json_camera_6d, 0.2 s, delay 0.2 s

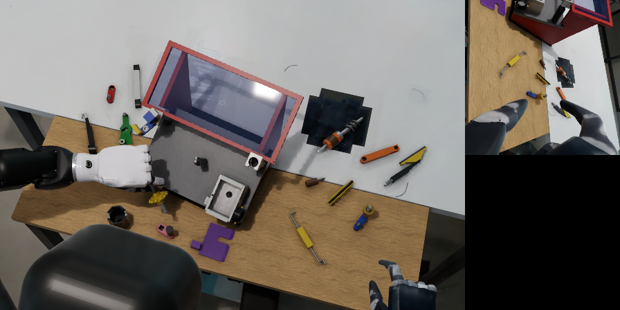R 247 204 1111, -28 -44 86, 27 -89 -37, 35, tips 2 88 169, 1 142 182, -12 97 120, -32 101 120, -51 103 119. L -153 68 1305, 46 32 83, 89 -18 -42, 6, tips -13 114 154, -13 150 159, 5 116 106, 20 117 104, 41 119 105. Camera 1315, 0 -41 -91
{"right": {"position": [0.247, 0.204, 1.111], "rotation": [-0.923, -0.127, -0.363, 0.267, -0.891, -0.368], "gripper": 0.035, "thumb": [0.002, 0.088, 0.169], "index": [0.001, 0.142, 0.182], "middle": [-0.012, 0.097, 0.120], "ring": [-0.032, 0.101, 0.120], "little": [-0.051, 0.103, 0.119]}, "left": {"position": [-0.153, 0.068, 1.305], "rotation": [-0.015, -0.929, 0.369, 0.889, -0.182, -0.421], "gripper": 0.006, "thumb": [-0.013, 0.114, 0.154], "index": [-0.013, 0.150, 0.159], "middle": [0.005, 0.116, 0.106], "ring": [0.020, 0.117, 0.104], "little": [0.041, 0.119, 0.105]}}

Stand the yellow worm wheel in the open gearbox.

{"right": {"position": [0.247, 0.205, 1.112], "rotation": [-0.923, -0.128, -0.363, 0.268, -0.891, -0.367], "gripper": 0.040, "thumb": [0.002, 0.088, 0.169], "index": [0.001, 0.142, 0.182], "middle": [-0.012, 0.097, 0.120], "ring": [-0.032, 0.101, 0.120], "little": [-0.051, 0.103, 0.119]}, "left": {"position": [-0.126, 0.061, 1.275], "rotation": [0.144, -0.984, 0.103, 0.867, 0.075, -0.493], "gripper": 0.000, "thumb": [-0.013, 0.114, 0.154], "index": [-0.013, 0.150, 0.159], "middle": [0.005, 0.116, 0.106], "ring": [0.020, 0.117, 0.104], "little": [0.041, 0.119, 0.105]}}
